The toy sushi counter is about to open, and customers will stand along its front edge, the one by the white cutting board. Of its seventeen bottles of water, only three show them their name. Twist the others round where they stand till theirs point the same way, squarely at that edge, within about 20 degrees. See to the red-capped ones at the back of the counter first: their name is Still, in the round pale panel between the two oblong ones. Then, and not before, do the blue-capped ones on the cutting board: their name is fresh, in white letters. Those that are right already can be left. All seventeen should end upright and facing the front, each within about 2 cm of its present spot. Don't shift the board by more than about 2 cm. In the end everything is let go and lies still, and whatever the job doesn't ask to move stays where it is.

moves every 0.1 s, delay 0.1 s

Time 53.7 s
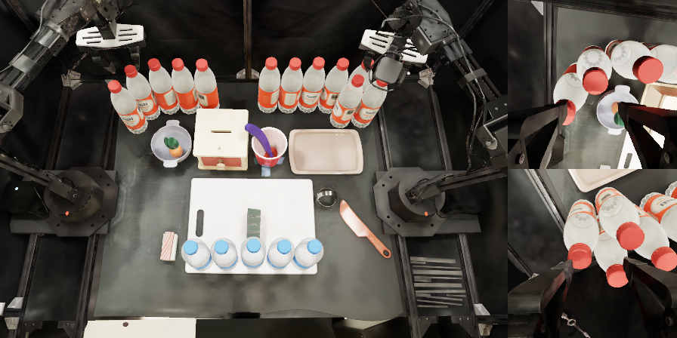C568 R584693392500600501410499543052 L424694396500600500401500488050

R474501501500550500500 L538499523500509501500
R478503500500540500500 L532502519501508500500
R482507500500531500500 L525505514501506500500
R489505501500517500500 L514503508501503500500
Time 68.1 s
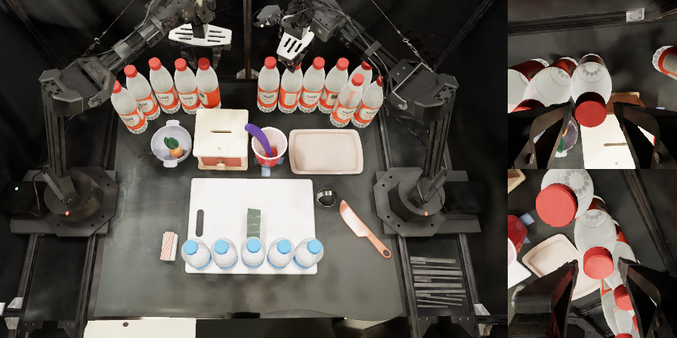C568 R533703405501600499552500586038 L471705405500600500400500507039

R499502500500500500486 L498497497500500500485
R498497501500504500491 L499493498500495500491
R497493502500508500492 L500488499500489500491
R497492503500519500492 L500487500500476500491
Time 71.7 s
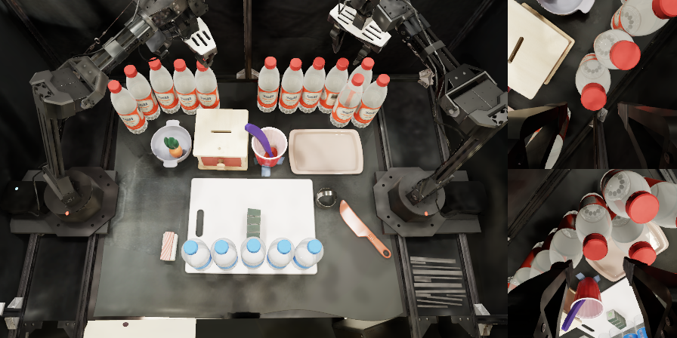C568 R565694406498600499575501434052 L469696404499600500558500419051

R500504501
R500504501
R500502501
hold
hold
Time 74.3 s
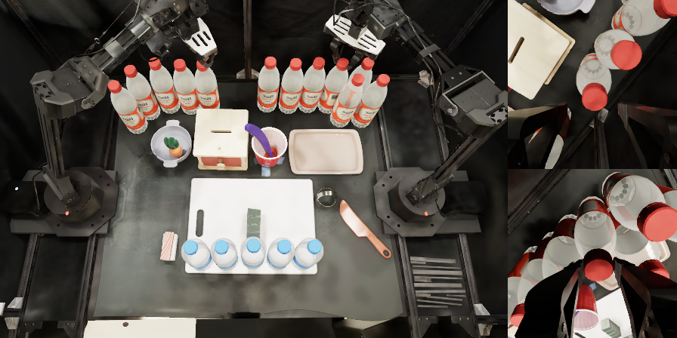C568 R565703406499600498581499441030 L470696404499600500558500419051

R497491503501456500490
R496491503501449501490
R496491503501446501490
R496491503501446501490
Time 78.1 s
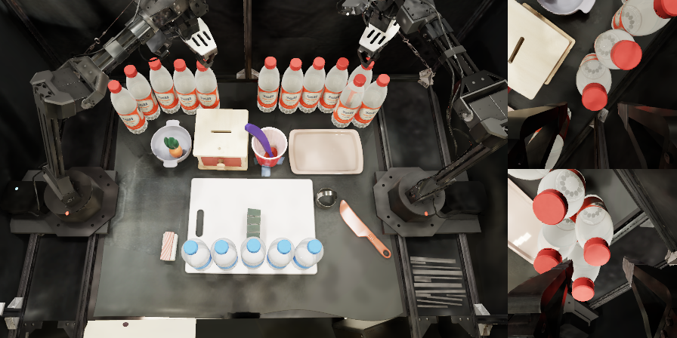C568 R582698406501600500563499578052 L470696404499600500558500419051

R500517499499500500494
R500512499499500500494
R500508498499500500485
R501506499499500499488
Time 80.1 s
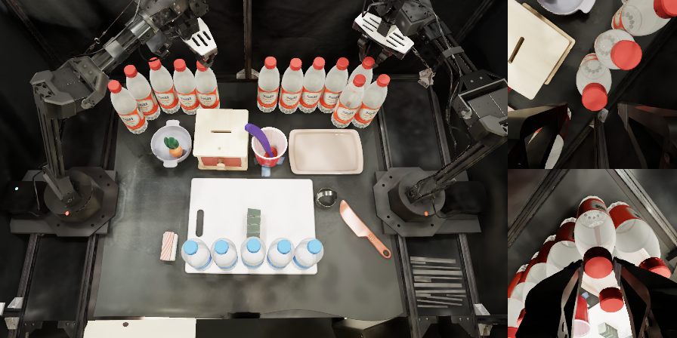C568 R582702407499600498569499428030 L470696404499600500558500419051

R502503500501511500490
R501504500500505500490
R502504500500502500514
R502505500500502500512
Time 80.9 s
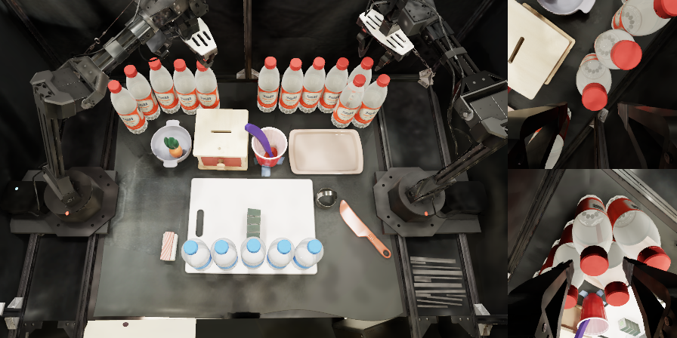C568 R583699406498600498559499419051 L470696404499600500558500419051

R484480462502499500500
R478490448
R474498431
R471503421499498499500
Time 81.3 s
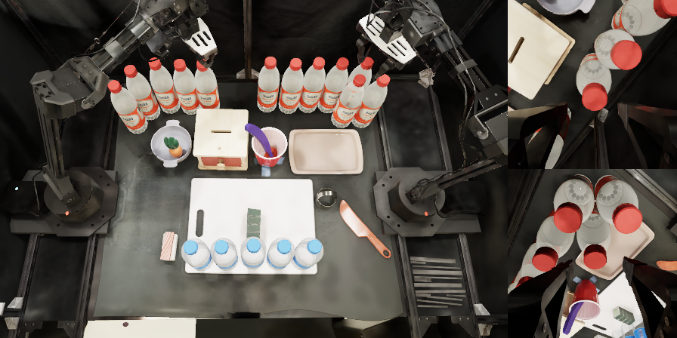C568 R577693392497600500559501419051 L470696404499600500558500419051

R470503415499497499500
R470504414499496499500
R470505413499496498500
R471506414499497498500
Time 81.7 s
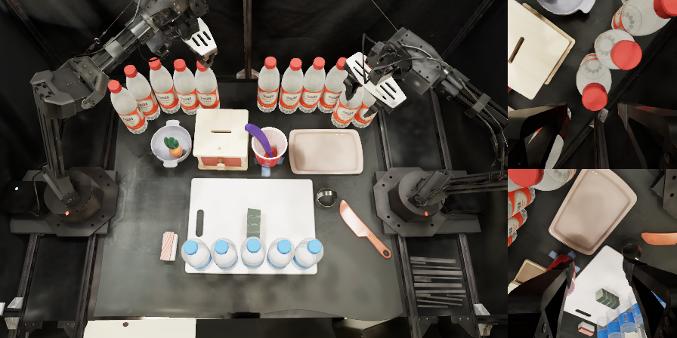C568 R566692363496600500560502420051 L470696404499600500558500419051

R471506415499497497500
R471506415499496497500
R471506415500496497500
R470505415500496498500
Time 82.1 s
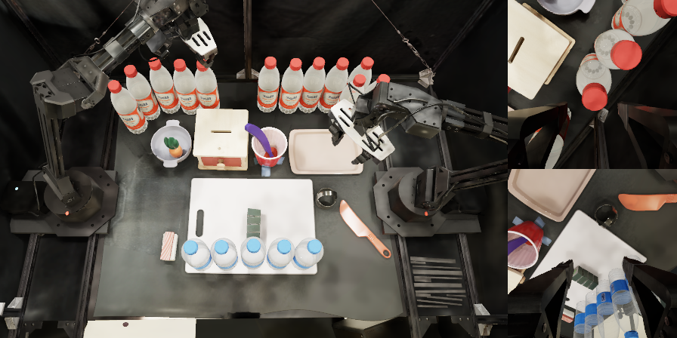C568 R556693332497600499562501421051 L470696404499600500558500419051

R467502415501497499500
R467502415501497499500
R470502423501497499500
R473502431
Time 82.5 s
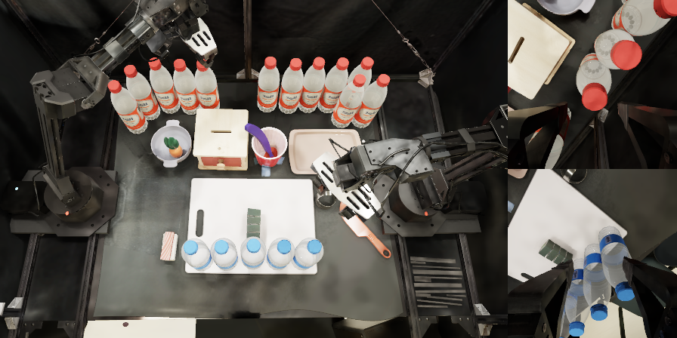C568 R546693302499600498564500423051 L470696404499600500558500419051

R478506448
R483511459
R489508477
R494504490
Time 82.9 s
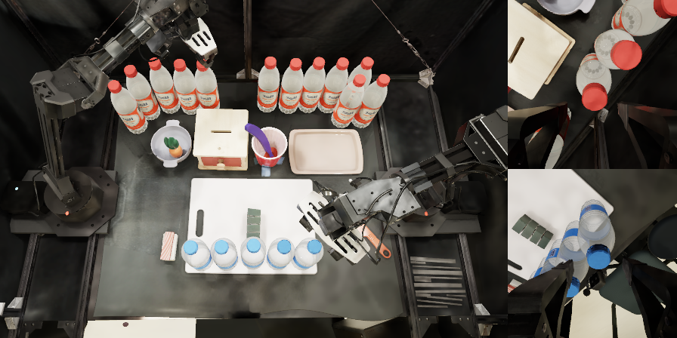C568 R539695285499600499566500424051 L470696404499600500558500419051

R496502497
R498501498
R498501498
R498501498
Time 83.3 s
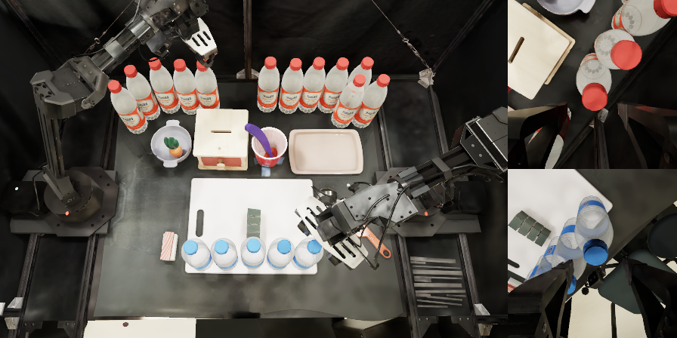C568 R539695284499600499565500424051 L470696404499600500558500419051

R498501499
hold
hold
hold
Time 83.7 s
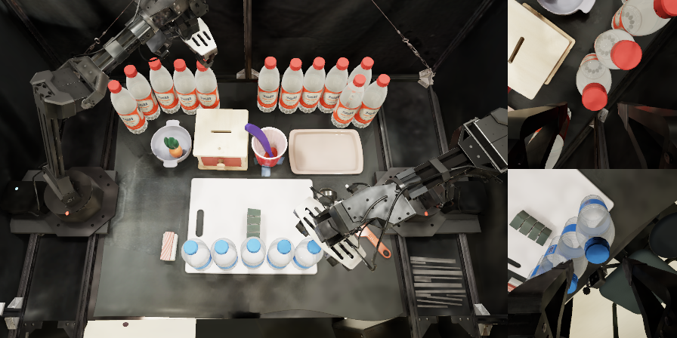C568 R538696283499600499565500424051 L470696404499600500558500419051

hold
R500507500
R500514500
R501520500
R502523501
R503519501500499499494
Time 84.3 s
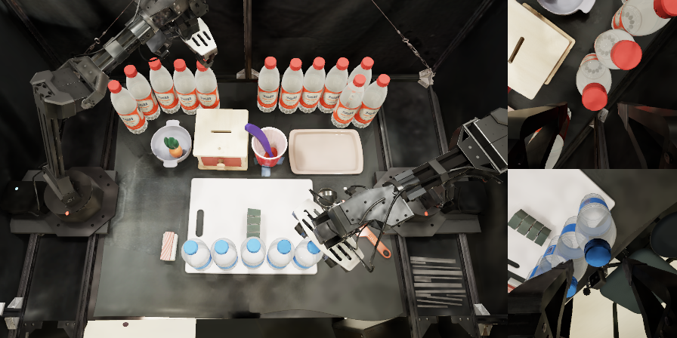C568 R537699283498600499565500424051 L470696404499600500558500419051

R503514501500499499494
R503509502500499499486
R503507502501499498489
R503505502501499498481
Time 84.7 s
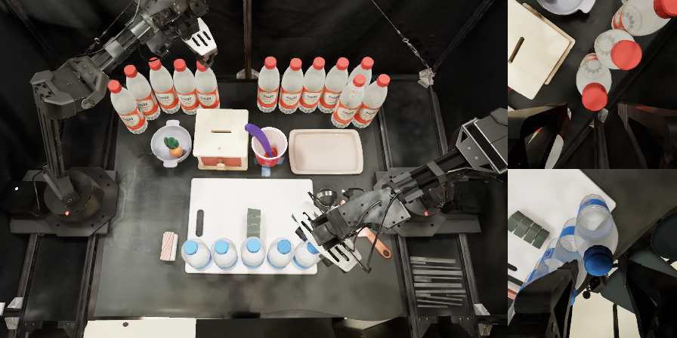C568 R537702283498600499565500424038 L470696404499600500558500419051

R503505502500499499486
R501500501500493499492
R500496501501487499493
R499495500501474499493
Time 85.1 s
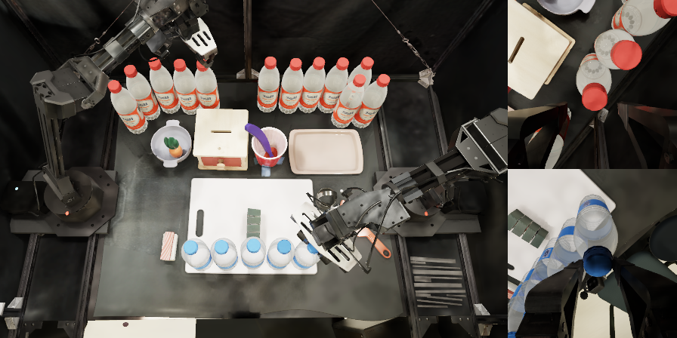C568 R537702283498600499569500428030 L470696404499600500558500419051

R498494500500462499490
R497494500500449500490
R497494501500441501490
R495495501499438501490
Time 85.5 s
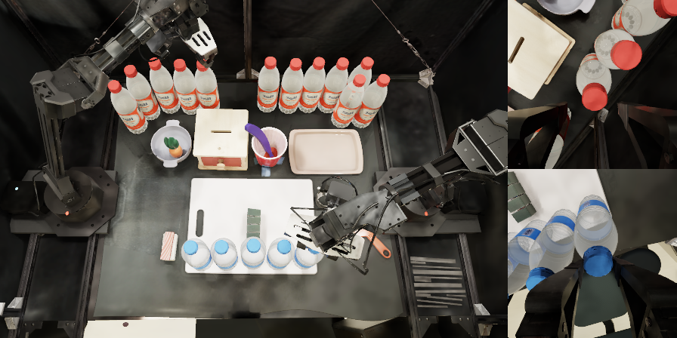C568 R538702282501600499597499474030 L470696404499600500558500419051

R495494501499437501490
R495495501499444501490
R495497501499451501490
R495499500499466502490
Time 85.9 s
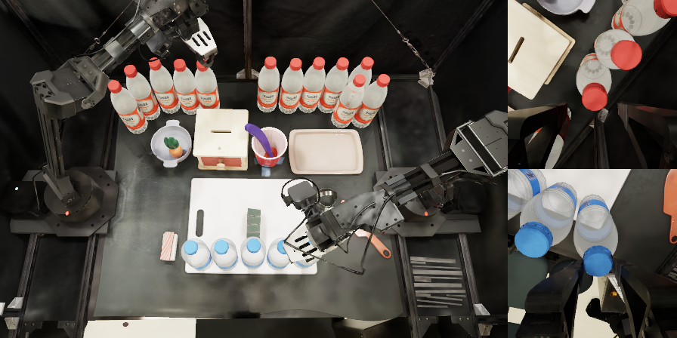C568 R538702282503600500587498550030 L470696404499600500558500419051

R496502500499478502490
R496503500499489502490
R497505500499496501490
R498505500499499501514
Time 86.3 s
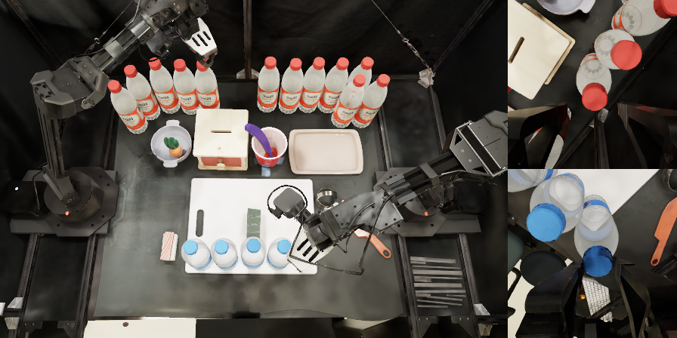C568 R537702282502600500571499571030 L470696404499600500558500419051

R498505500499499501512
R499493500500500500518
R500480501500500500511
R483473502500501500507
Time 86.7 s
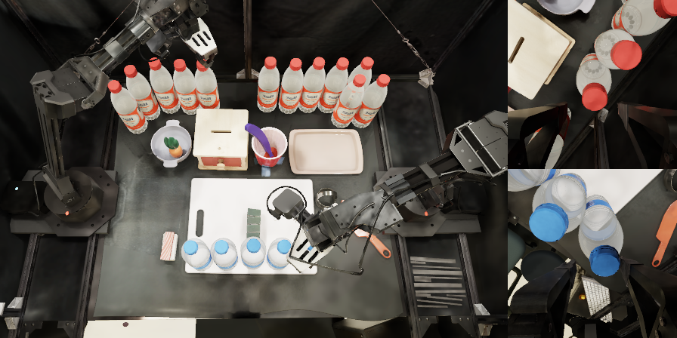C568 R537702282502600499570499571048 L470696404499600500558500419051

R466471501500502501500
R440481504500504501500
R421490506499506501500
R427500507499506501500
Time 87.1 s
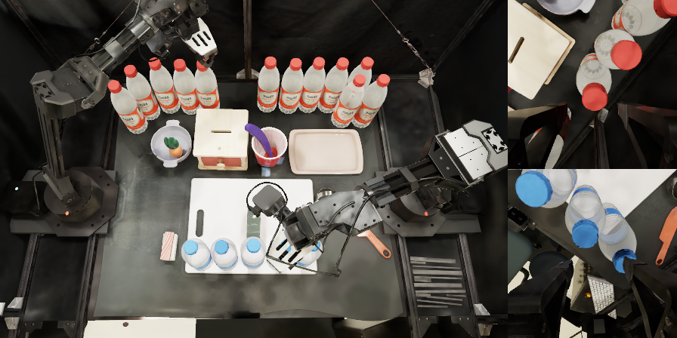C568 R523695281502600500572499570052 L470696404499600500558500419051

R442505507499505501500
R467501503499502502500
R486497502
R495494502
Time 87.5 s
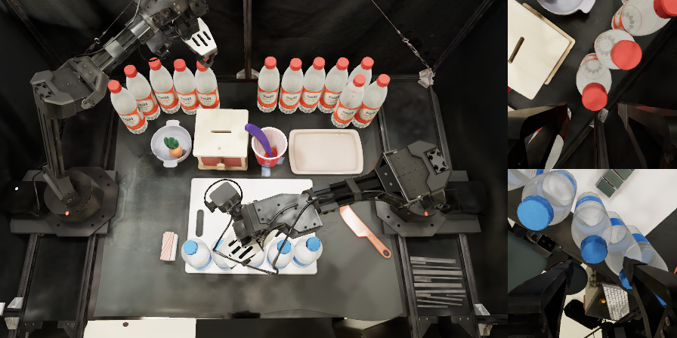C568 R505697283503600499575498566052 L470696404499600500558500419051

R497493502
R498493502
R498493503
R499494503
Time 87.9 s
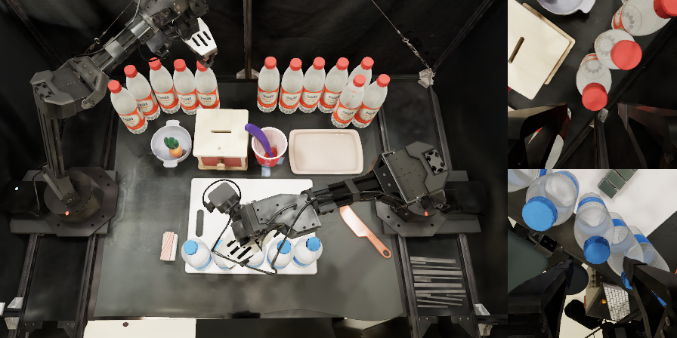C568 R505697282503600499575499566052 L470696404499600500558500419051

R499495502
R500496501
R500496500
R500496500
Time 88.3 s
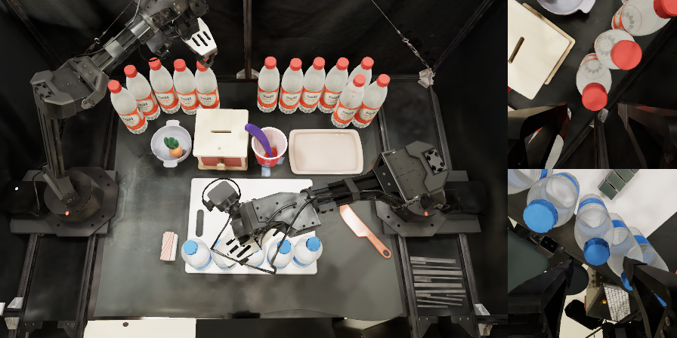C568 R504697283502600499575499566052 L470696404499600500558500419051

R500497501
hold
hold
hold
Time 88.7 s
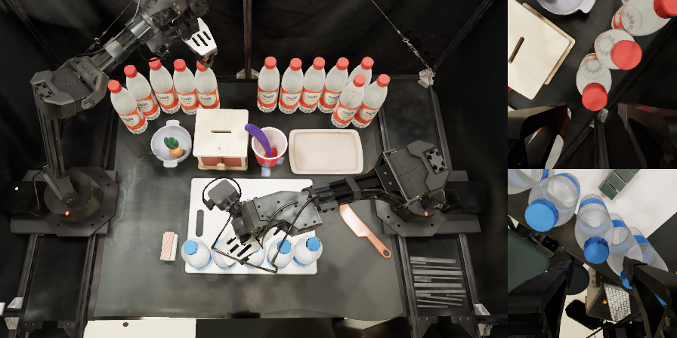C568 R504696283501600499575500566052 L470696404499600500558500419051

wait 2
R501507499
R501514499
R502520499
R503522499
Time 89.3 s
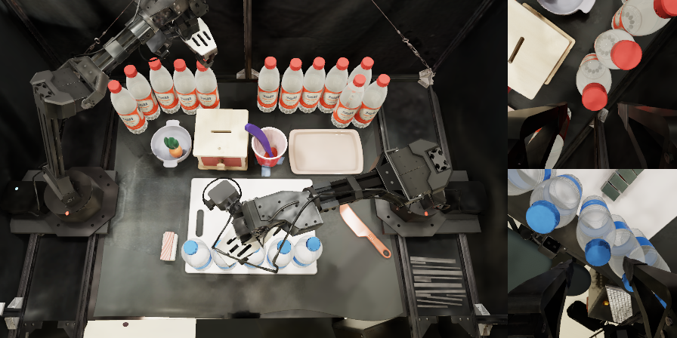C568 R504698283500600498575501566052 L470696404499600500558500419051

R503518499501500498494
R503514499501500499494
R503510499501500499485
R503507499501500499488
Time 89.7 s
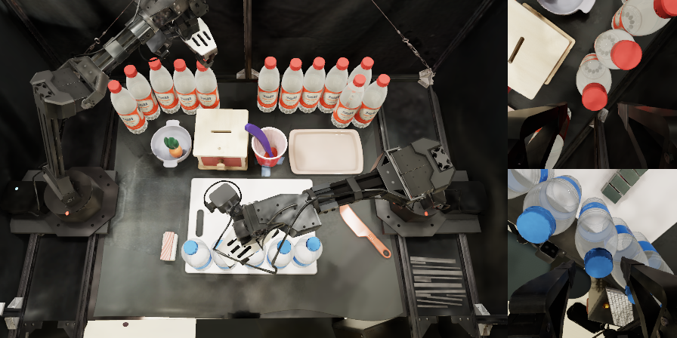C568 R504702283500600498575501566044 L470696404499600500558500419051

R503506498501500498481
R504505498501500498486
R502501497501495498492
R500496496501489498493
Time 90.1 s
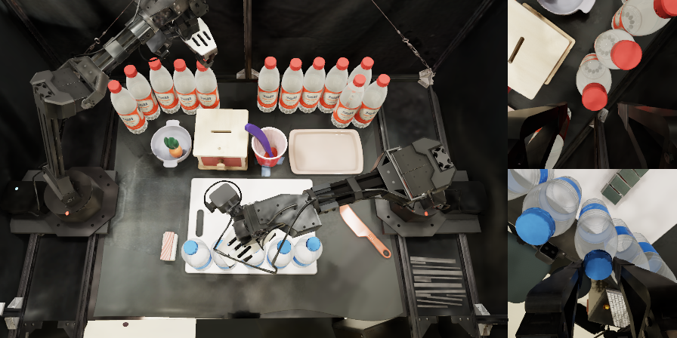C568 R504702283500600499575501566030 L470696404499600500558500419051

R499495496501477498493
R498495496500467500490
R498497495500456500490
R498498495500449500490
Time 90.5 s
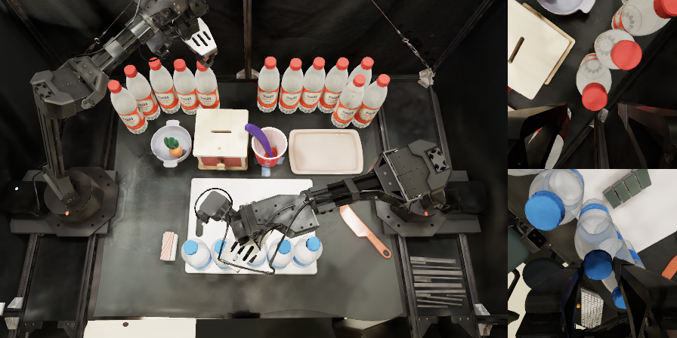C568 R504701284502600500550499587030 L470696404499600500558500419051

R498498494500446500490 L501496489500503500500
R499499494500445500490 L500494479500506500500
R499499493500445500490 L500493459501512500500
R499499494500445500490 L499493446501517499500
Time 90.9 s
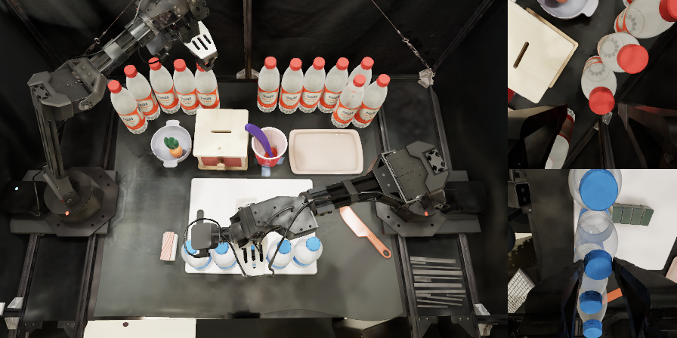C568 R505701283502600501483500599030 L470696399499600499555500416051

R499500494500451500490 L500495431501522499500
R499502495500457500490 L499497422500524500500
R499505495499470500490 L499499416500526500500
R500507495499480500490 L498500416500526500500
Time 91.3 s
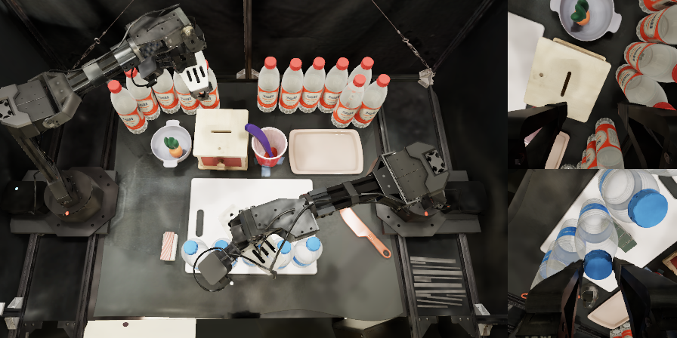C568 R504701283501600502430500572030 L471694375500600500531500405051

R501508496500490500490 L497501417500526500500
R502506496500495500490 L497501418500526500500
R502505496500498499514 L497502418500526500500
R502505496500499499512 L498503418500526501500
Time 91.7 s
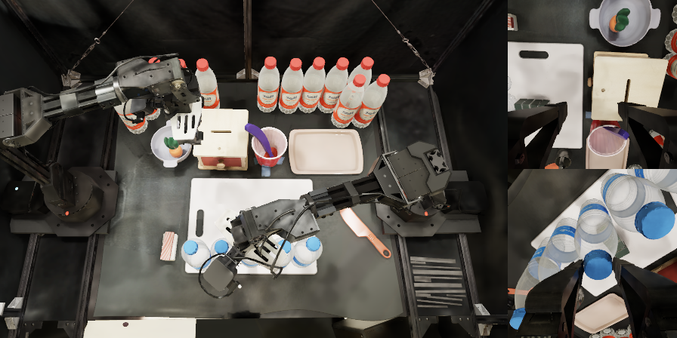C568 R504702283500600501422499563031 L471694345501600500499500400051

R502494496500499499519 L498503417500526501500
R503483495500499498511 L498503418500526501500
R511476495499499499507 L497502418500526501500
R519477496 L497503419501525501500
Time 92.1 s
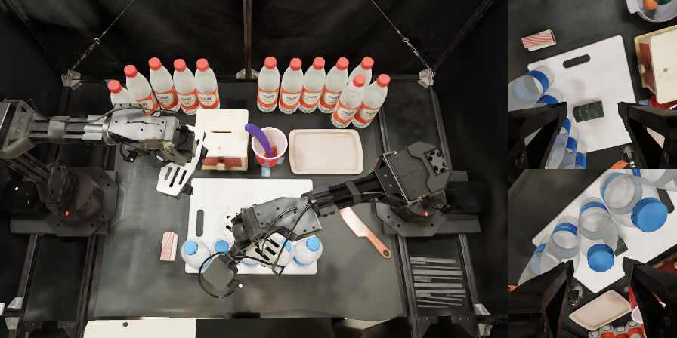C568 R505698283500600502422499562051 L470693315501600500467500406051

R533485496 L500503426501522501500
R546493497500500499500 L502501434500520500500
R542505497 L502506451500515500500
R534512497500501498500 L502510463500511501500
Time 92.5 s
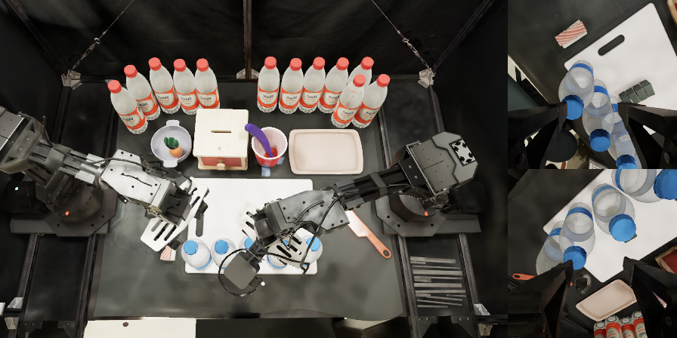C568 R516692283499600501422499562052 L469694289500600500442500418051

R520513497 L502508480500506500500
R510510498 L502505491
R504507497 L503502498
R503506497 L502502500
